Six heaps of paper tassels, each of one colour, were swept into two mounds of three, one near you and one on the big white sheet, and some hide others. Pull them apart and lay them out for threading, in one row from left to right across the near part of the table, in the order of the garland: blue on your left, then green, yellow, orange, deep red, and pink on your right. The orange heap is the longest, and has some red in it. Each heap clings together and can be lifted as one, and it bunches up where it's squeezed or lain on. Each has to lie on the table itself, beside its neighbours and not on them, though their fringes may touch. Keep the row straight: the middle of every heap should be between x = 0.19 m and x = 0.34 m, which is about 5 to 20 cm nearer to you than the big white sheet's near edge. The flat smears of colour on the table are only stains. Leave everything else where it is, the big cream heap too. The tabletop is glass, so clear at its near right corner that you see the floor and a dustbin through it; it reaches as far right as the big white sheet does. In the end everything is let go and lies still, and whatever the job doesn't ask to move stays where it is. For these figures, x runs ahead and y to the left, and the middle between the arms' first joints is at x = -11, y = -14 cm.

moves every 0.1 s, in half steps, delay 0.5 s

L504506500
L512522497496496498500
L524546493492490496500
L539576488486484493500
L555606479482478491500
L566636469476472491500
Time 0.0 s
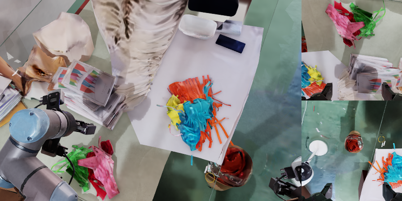C562 R600711292517587547405502532088 L440718346513590542405498532087

L572660458474466491500
L575682444470460493500
L572696431470456495500
L564706419468452496500
L555710409470450498500
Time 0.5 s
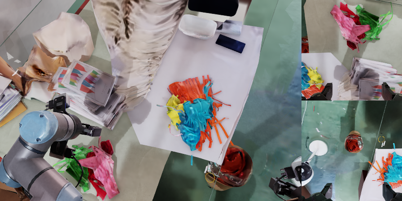C562 R600711292517587547405502532088 L445728344513592538403503525087

L541708402472450503500
L527700399474450505500
L513688399476450507500
L501672402480454509500
L491654409484458509500
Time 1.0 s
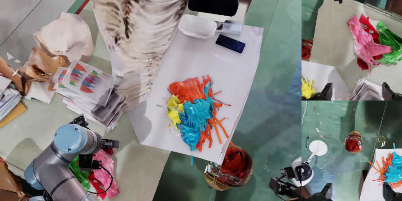C562 R600711292517587547405502532088 L456757335509596525400509503087

L484630421488464509500
L481604437490470509500
L484576453494478508500
L488548469496486506500
L493528484498492502500
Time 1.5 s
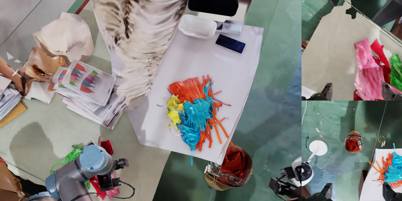C562 R600711292517587547405502532088 L459785320502599514403505477087

L496514492
L498508496
L500504498
hold
hold
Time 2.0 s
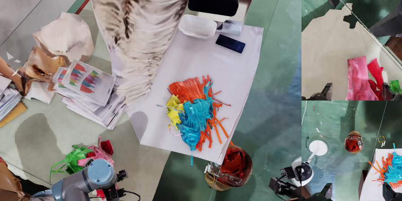C562 R600711292517587547405502532088 L457798312496599510407500464087

hold
hold
L500510504500500502484
L500518508500500502484
L499528510500500502484
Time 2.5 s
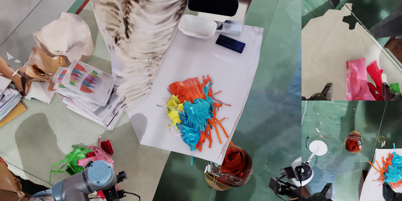C562 R600711292517587547405502532088 L457799312496599510407500464087

L497534512
L498538510500498500493
L498540510
L498542508
L498542506
L496542506
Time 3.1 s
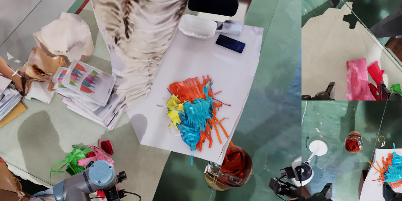C562 R600711292517587547405502532088 L457802313496599509407499464071

L496542504
L496542504
L498542504
L498530504500500500490
L498516502500500500489
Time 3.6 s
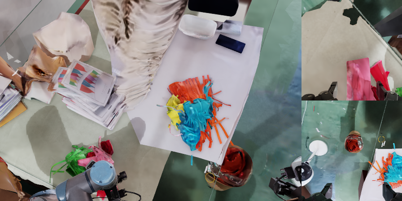C562 R600711292517587547405502532088 L456807314496599509407500463072

L498508502500500500460
L500502500500500500460
L500500500500500500460
L500500500500500502460
L500500500500500502460
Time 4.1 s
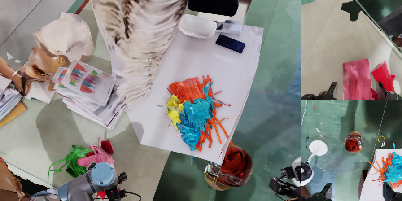C562 R600711292517587547405502532088 L456813314496599509407500463072

L500500500500500502460
L500500500500500500460
hold
hold
hold
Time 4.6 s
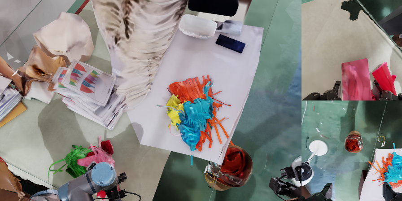C562 R600711292517587547405502532088 L456813314496599509407500463060

hold
L508456498
L518410495
L547376488
L573356482
L563386481
L547420486
L528454491
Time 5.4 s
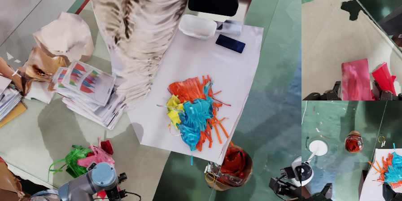C562 R600711292517587547405502532088 L456811314495599509407499463060

L514476495
L508488498
L504492498
L502496500
hold
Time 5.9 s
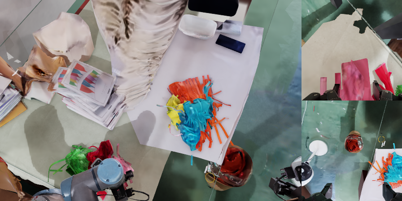C562 R600711292517587547405502532088 L465795312496599509407499463060

hold
hold
hold
L510500501498506502490
L538494498494516502490
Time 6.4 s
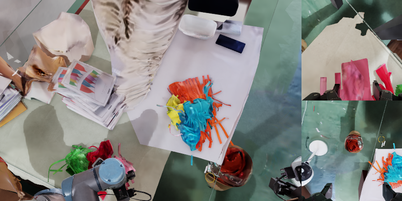C562 R600711292517587547405502532088 L466793312496599509407500463060

L582490494488534503490
L635486489482554505490
L687492481476574505490
L730504473472590505490
L760524463468600504490
L708526468474578503490
L712544459472580501490
L707560452472578501490
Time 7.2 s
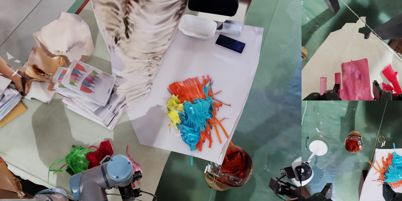C562 R600711292517587547405502532088 L477792311495600505403496478060

L705574446472578499490
L687578445474572499490
L646568455480556497490
L598550467486538497490
L557530479492522500490
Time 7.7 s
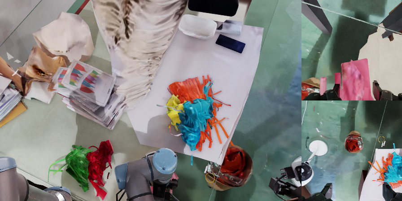C562 R600711292517587547405502532088 L510795306493599492403495523060

L529518489496512500490
L514508495
L506504496
L502502498
hold
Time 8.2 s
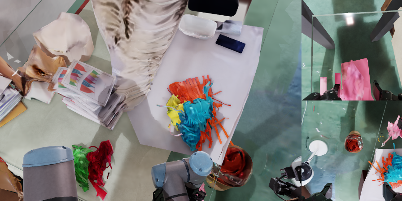C562 R600711292517587547405502532088 L533804300491598484414500552060

hold
hold
hold
L498512500
L498524500
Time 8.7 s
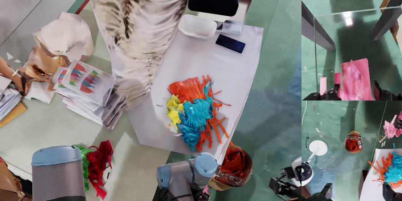C562 R600711292517587547405502532088 L535805299490598483416501554060

L498530500
L498538500
L500544500
L500542500
L500532500500498500525
L498520500500498500525
L498512500500498500525
L498506500500498500525
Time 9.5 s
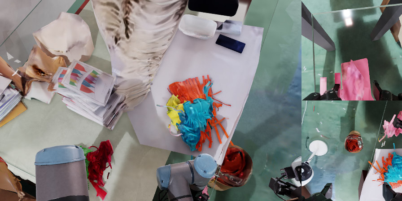C562 R600711292517587547405502532088 L535809299490598483416501554060

L498504500500500500524
L500502500500500500509
hold
hold
hold
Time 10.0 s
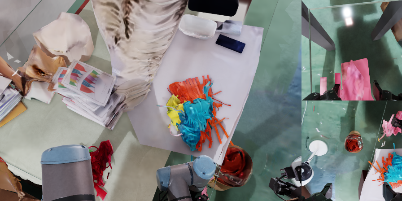C562 R600711292517587547405502532088 L535813299490598483416501554075

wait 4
L504452508
L509406516
L491384524
L470376531
L448382531
L434390533
L447418525
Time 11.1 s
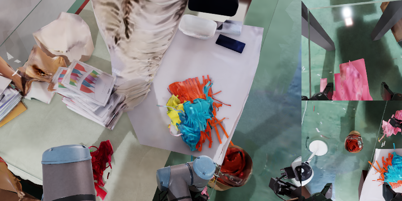C562 R600711292517587547405502532088 L535811299490598483416500554085

L461444518
L477468511
L490482505
L496490504
L498494502
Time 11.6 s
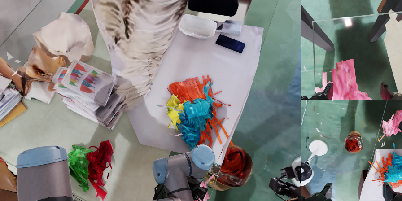C562 R600711292517587547405502532088 L529794304490598483416500554085

hold
hold
hold
hold
hold
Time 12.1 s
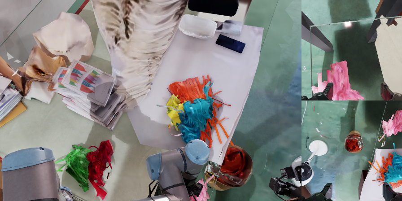C562 R600711292517587547405502532088 L526790305490598483416500554085

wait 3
L491504512
L466508546502496498500
L425514594504492494500
L371522646508486492500
L315526685513480489500
L340520654510484491500
L300524662512480491500
L264526658514480491500
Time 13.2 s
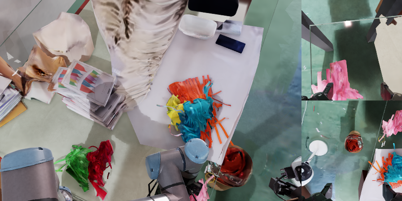C562 R600711292517587547405502532088 L525790308491598484415501553085

L304522622512484495500
L272524617514482495500
L257524598516480497500
L304520572512484499500
L299520558512484499500
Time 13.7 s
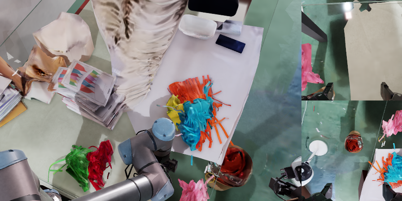C562 R600711292517587547405502532088 L496794335497599489410502544085

L316518541512486501500
L346514528510488501500
L391508519508492500500
L431504509504494500500
L464502504
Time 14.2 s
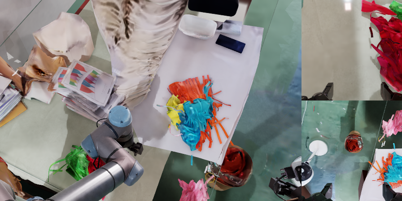C562 R600711292517587547405502532088 L467798349500600495407501537085

L482500501
L490500501
L494498500
hold
hold
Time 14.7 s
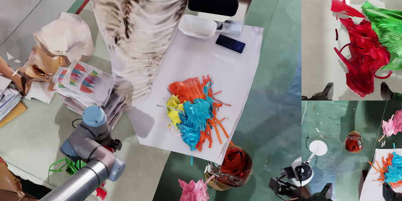C562 R600711292517587547405502532088 L449799352500600499405500532085

hold
hold
hold
hold
L500510504500502500500
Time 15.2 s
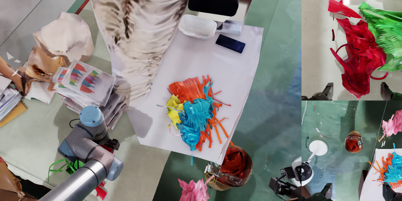C562 R600711292517587547405502532088 L448799352500600500405500531085

L500520508500504500500
L497530512500508500500
L495536512500508500500
L496540510500508500500
L498542508500508500500
L498544506500506500500
L500544504
L500544502
L500544500
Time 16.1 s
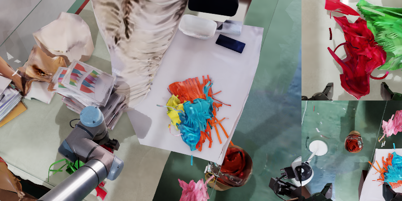C562 R600711292517587547405502532088 L447803353500600500406500534085

L500544500
L500544500
L500530500500500500492
L500518500500500500492
L500508500500500500460
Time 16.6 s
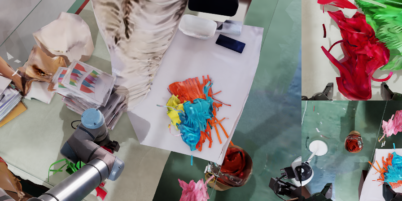C562 R600711292517587547405502532088 L447809354500600500407500537085

L500504500500500500460
L500502500500500500460
L500502500500500500460
L500502500500500500460
L500502500500500500460
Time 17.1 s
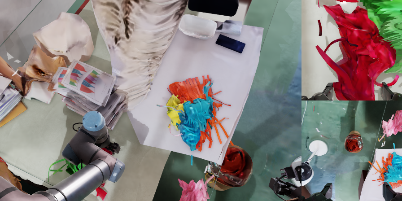C562 R600711292517587547405502532088 L447813354500600500407500537078

L500502500500500500460
L500500500500500500460
hold
hold
hold
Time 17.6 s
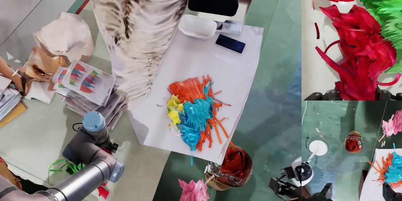C562 R600711292517587547405502532088 L447813354500600500407500537056

hold
L508456496
L518412495
L547376488
L573356482
L565386483
L551420487
L530452492
L516474497
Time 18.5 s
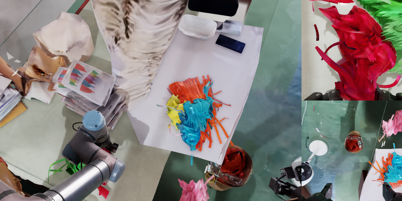C562 R600711292517587547405502532088 L448808353500600499407500537055

L510486499
L506492500
L504496500
hold
hold
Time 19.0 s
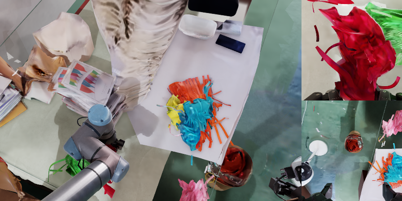C562 R600711292517587547405502532088 L456795351500600500407500537055

hold
hold
L526504501500502500490
L598514497500508500490
L697528480500516500490
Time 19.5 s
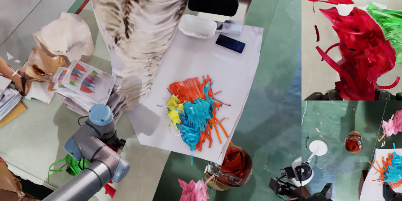C562 R600711292517587547405502532088 L457793351500600500407500537055

L793546449500524500490
L755540449500520500490
L789552412500522500490
L710540426500516500490
L717546405500518502490
L681540409500514502490
L634532429500512502490
L587522450500508500490
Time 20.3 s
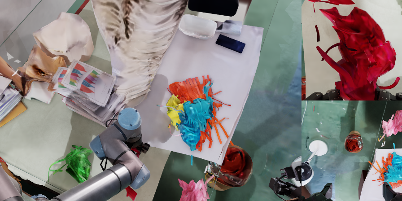C562 R600711292517587547405502532088 L489798347500600500411500545055

L547512472
L523508485
L510504493
L504502496
hold
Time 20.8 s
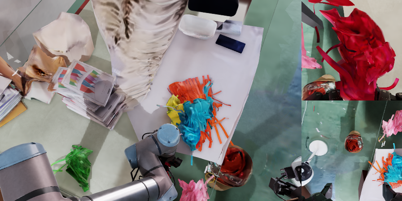C562 R600711292517587547405502532088 L516804335500600500414500552055

hold
hold
hold
L498512502
L496524502498498502490
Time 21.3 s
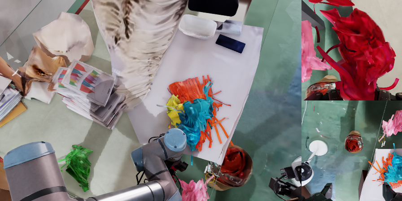C562 R600711292517587547405502532088 L519804333500600500415500553055

L496530502
L496538502
L496542502
L496540502
L498532502500500502525
L498522500500500500525
L498512500500500500525
L498506500500500500525
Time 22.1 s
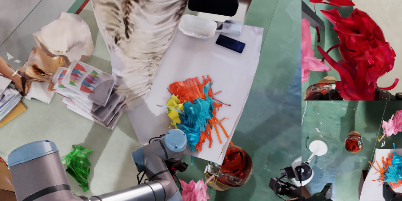C562 R600711292517587547405502532088 L519808333500600499415500552055

L498504500500500500525
L498502500500500500509
hold
hold
hold
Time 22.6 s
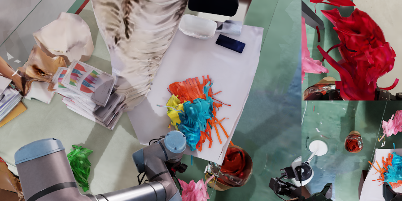C562 R600711292517587547405502532088 L519812333499600499415500552070

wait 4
L500452500
L500404500
L482382503500500500508
L462376504500500500508
L442384505500500500508
L428392504500500500508
L442420503
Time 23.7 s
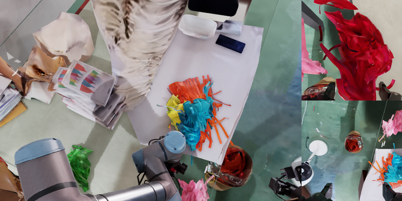C562 R600711292517587547405502532088 L519810333499600499415500552079

L460446502
L476470501
L488484501
L496494500
hold
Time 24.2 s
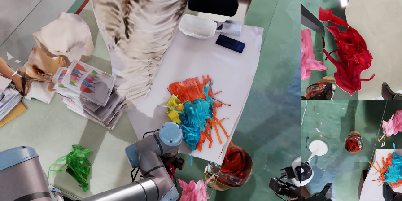C562 R600711292517587547405502532088 L512792334499600499415500552087

L504504500
L504506500
L504506500
L504506500
L502504500
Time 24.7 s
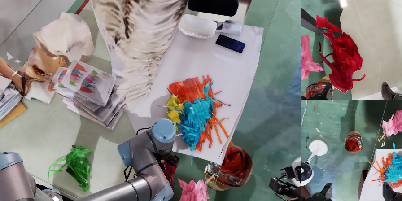C562 R600711292517587547405502532088 L508788334499600499415500552087

L502502498
hold
hold
hold
hold
hold
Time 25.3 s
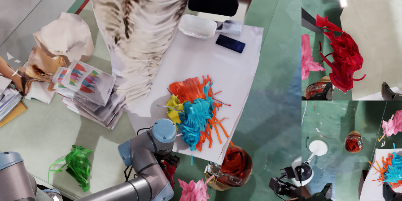C562 R600711292517587547405502532088 L509789334499600499415500552087

L486500509500498500500
L448500529500492500500
L391502557500486500500
L322504579500478500500
L257506592502470498500
L294506572502474498500
L256508564502470498500
L231512545502466498500
L280510529500472500500
L257514512500468500500
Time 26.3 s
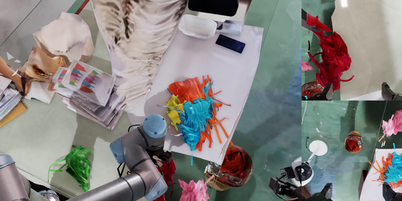C562 R600711292517587547405502532088 L494789341499600499411500546087

L254516492500468500500
L253518474500468500500
L274518463502470500500
L324514463502476500500
L383510470502484500500
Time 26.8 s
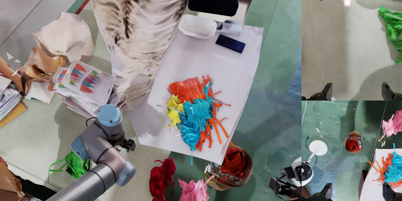C562 R600711292517587547405502532088 L458791349500600499405500532087

L431506481500490500500
L464502490
L482502495
L492500498
hold
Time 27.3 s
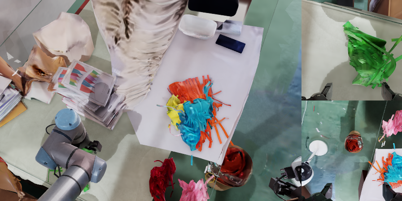C562 R600711292517587547405502532088 L426793345500600500401500517087

hold
hold
hold
hold
L502510500
